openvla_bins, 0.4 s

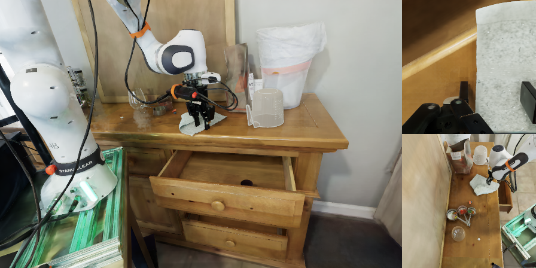R 5 -34 796, 12 88 46, -69 -26 67, 53. Camera 349, -11 -88 -46

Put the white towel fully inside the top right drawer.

128 128 127 128 128 128 0
